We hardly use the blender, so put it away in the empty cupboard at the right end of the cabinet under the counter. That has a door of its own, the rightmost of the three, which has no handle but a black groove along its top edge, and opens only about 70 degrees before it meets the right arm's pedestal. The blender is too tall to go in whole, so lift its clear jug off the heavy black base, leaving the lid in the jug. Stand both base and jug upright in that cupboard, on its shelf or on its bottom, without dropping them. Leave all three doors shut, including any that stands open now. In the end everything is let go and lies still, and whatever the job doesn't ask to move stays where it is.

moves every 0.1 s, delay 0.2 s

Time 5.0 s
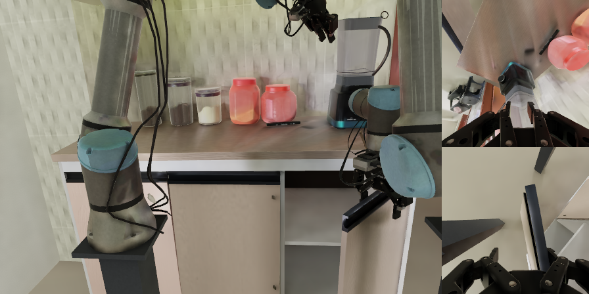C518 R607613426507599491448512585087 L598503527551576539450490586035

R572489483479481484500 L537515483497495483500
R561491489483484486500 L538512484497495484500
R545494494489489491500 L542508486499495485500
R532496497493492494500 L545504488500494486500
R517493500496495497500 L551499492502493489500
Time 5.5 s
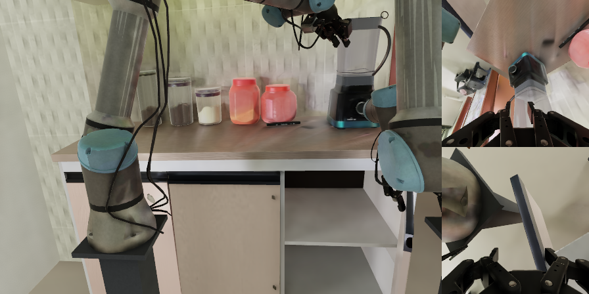C518 R628610420527592471436540566087 L609507522562568539445502583035

R506489503499497498500 L556495495504492491500
R497475505504499498500 L563486498508490495500
R492462507508499498500 L568479500512489499500
R490459507515500498500 L568476505515488502500
R490461506520500498500 L566474509517487505500
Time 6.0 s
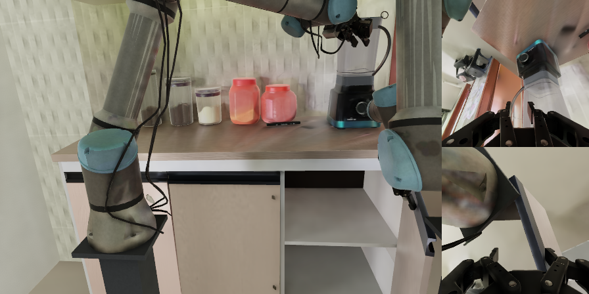C518 R632606420531590471435543563087 L625506520564560547438504579035

R493471504517500498500 L554484513514490504500
R495482502513500499500 L542495516509493503500
R498490501507500499500 L527501513506496502500
R499495501504500500500 L516504510503498501500
R499498501 L509503506
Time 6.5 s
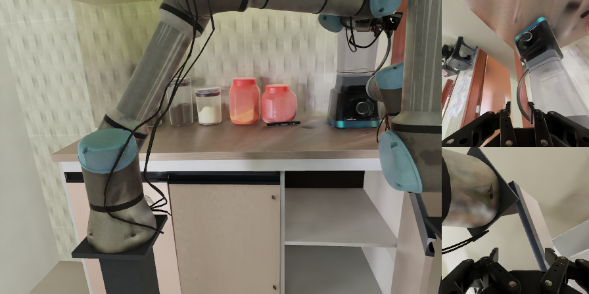C518 R629596421533593486436533569087 L642501523557555562431491572035

L504502503
L502502502
hold
hold
hold
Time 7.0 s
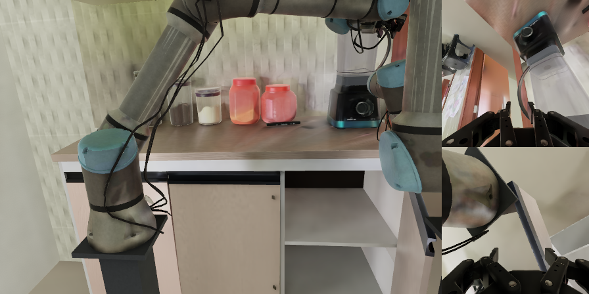C518 R629596422533594488436532570087 L644501525556554563430490571035

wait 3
L504505509
L508511518
L513517524
L517520527
L520522528
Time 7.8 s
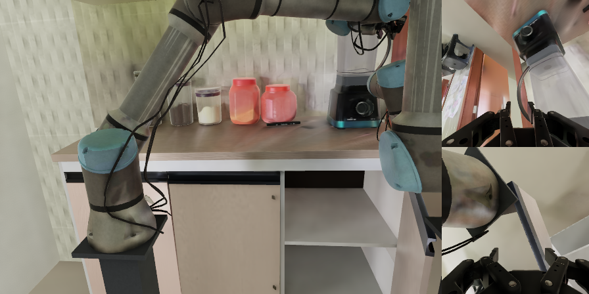C518 R629596422533594487436532570087 L645503527556554563430490571035

L521522527
L518519523
L515516518
L510511512499500500465
L507507507499500500465
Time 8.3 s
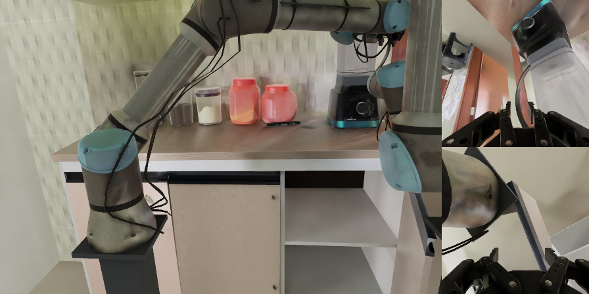C518 R629596422533594487436532570087 L651509535556554563430490571035

L504505504499500500465
L502503502
L501502501500500500480
L500502501500500500484
L500502500500500500484
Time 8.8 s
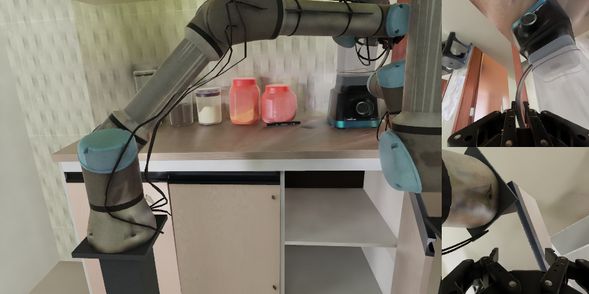C518 R629596422533594487436532570087 L653511537556554563430490571017

L500502500500500501484
hold
L500499500
L500497500
L500492500
L500487500
L499481500
L499474500
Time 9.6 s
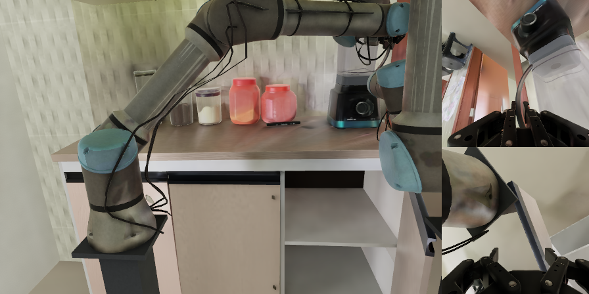C518 R629596422533594488436532570087 L653511537555555563430490571017

L499467500
L499464500
L499463500
L499464500
L500472499
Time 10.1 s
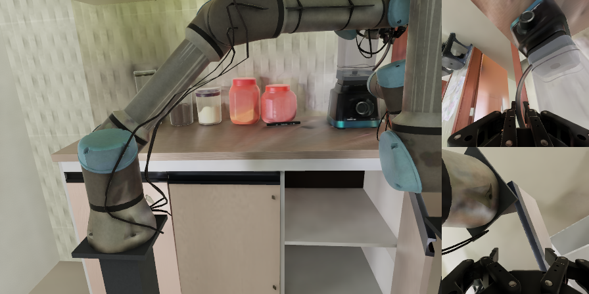C518 R629596422533594488436532570087 L653504537555555562430490571017

L500480499
L500487499
L500491499
L500493499
L500494499
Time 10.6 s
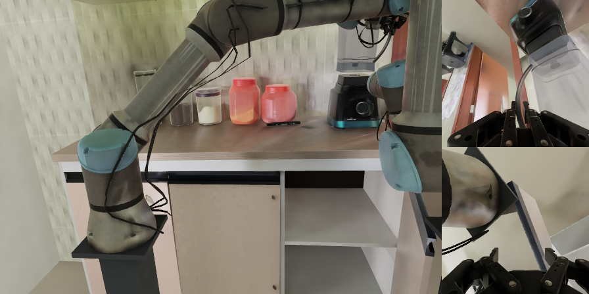C518 R629596422533594488436532570087 L653499537555555563430490571017

L500495499
L500497499
L500498499
hold
hold
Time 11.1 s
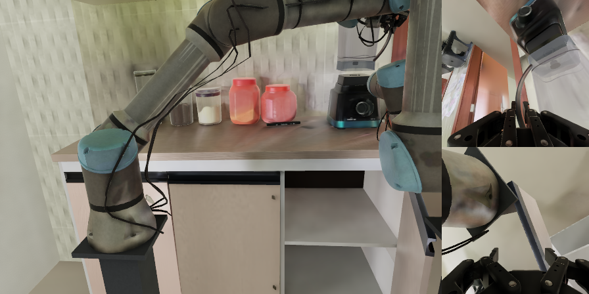C518 R629596422533594488436532570087 L653498537555555563430490571017

hold
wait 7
L496498495
L491496491
L483491481500501499490
L476487472500502499490
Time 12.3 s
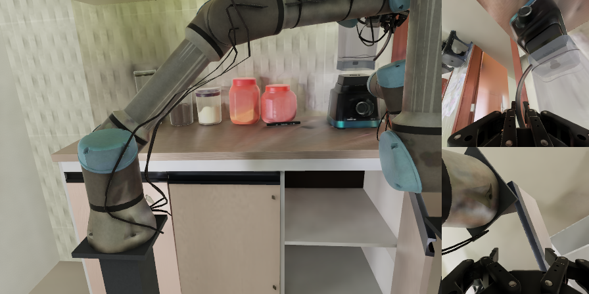C518 R629596422533594487436532570087 L652497537556555563430490571017

L463485459500503499490
L453485448500504500490
L443488438500505500490
L436492432500505500490
L431499426500505500490
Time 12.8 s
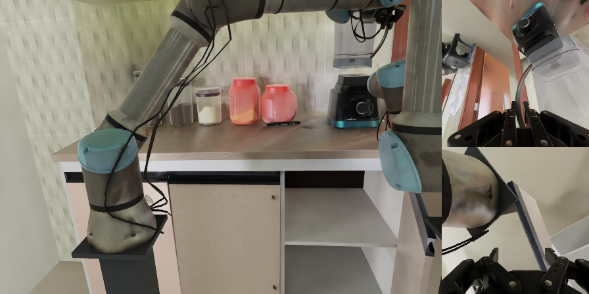C518 R629596422533594487436532570087 L642493526558554561432490573017

L427505423500506500490
L424513420500506500490
L421520418500506500490
L421527417500506500490
L421533417500506500490
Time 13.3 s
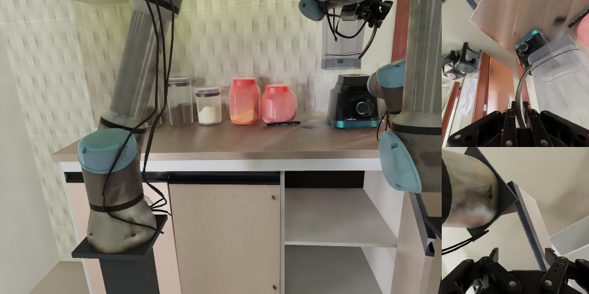C518 R629596422533594487436532570087 L623493506561554558436490576017

L424540418500506500490
L426545419500506500490
L431552420500505500490
L436558421500505500490
L444566423500504500490
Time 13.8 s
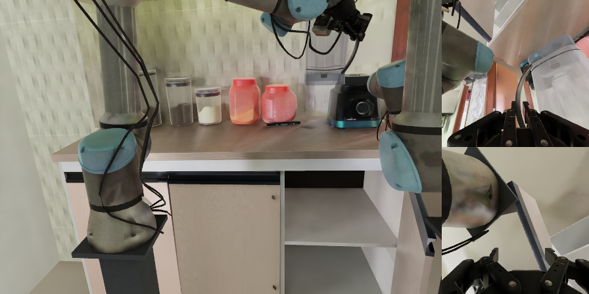C518 R629596422533594487436532570087 L598504478565555553442490581017

L450572425500503500490
L460580428
L468587431
L478594436
L485600440
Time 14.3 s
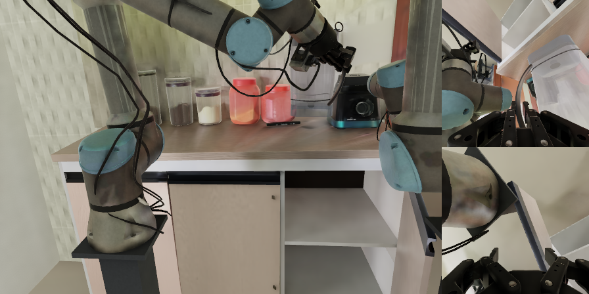C518 R629596422533594487436532570087 L583526455566555551444490583017

L492608447501499500490
L497613453501498500490
L501616461501497500490
L503617467501497500490
L506616473501497500490
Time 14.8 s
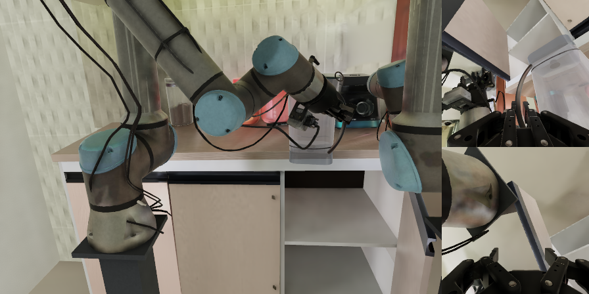C518 R629596422533594488436532570087 L580553440566554551444490582017

L507615477500497500490
L510614481
L512614484
L515616488
L516619491
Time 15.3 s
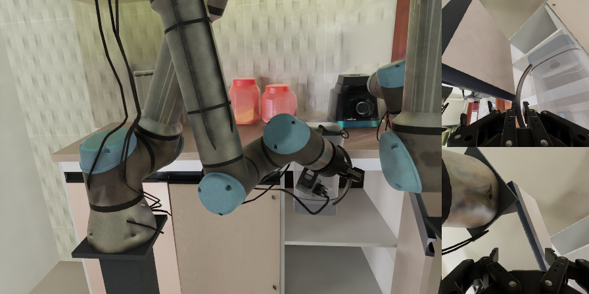C518 R629596422533594488436532570087 L583591430565554554441490580017

L517622495501501500490
L517623498
L517624503501502501490
L517625506500503501490
L517625509500503501490
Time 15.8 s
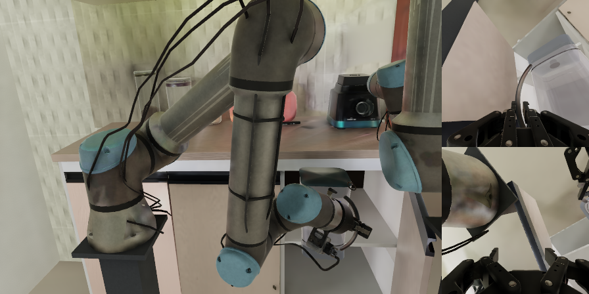C518 R629596422533594488436532570087 L588623428565554554442490581017

L517626512500504500490
L516626515500503500490
L515626517500503500490
L514625520
L512625522
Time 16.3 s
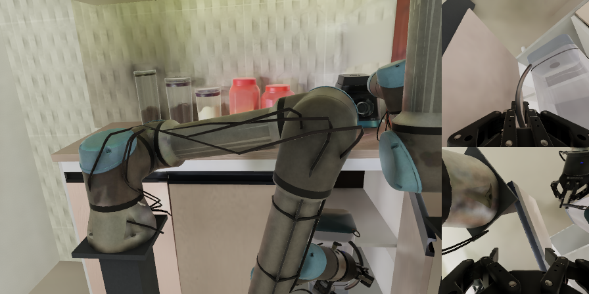C518 R629596422533594488436532570087 L595663431567554551445491583017

L511621530500502501490
L510618538
L510605555
L510593571
L510567584
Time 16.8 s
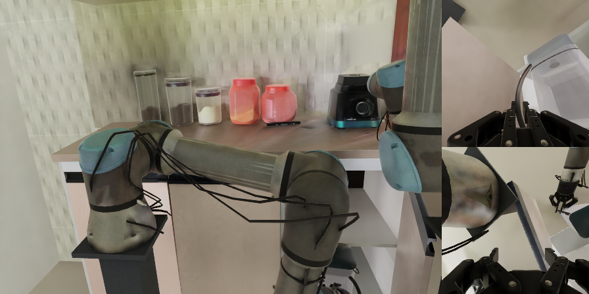C518 R629596422533594488436532570087 L600699439568554550446491584017

L511544593501499500490
L509525596
L508513597
L505507593501500500490
L502504589
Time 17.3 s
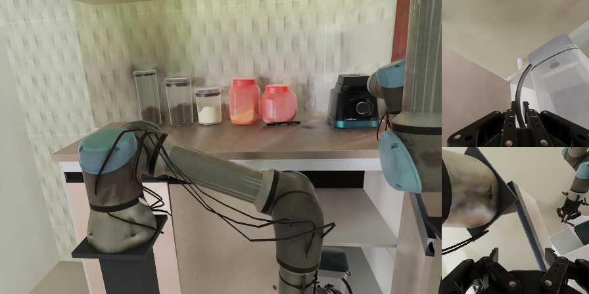C518 R629596422533594488436532570087 L603714462568554550446490584017

L499503581500502500490
L496503575
L493506564
L491510555500503501490
L492513538
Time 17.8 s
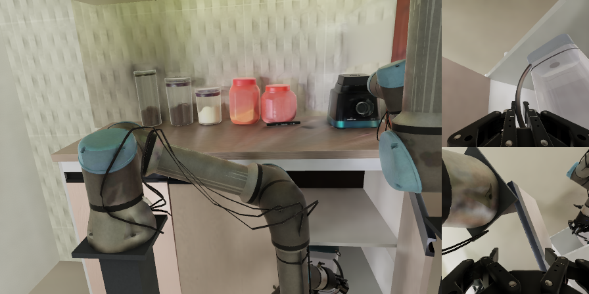C518 R629596422533594488436532570087 L605715490568554550447490584017

L494516524
L495516513
L497515506
L497512503
L498509501
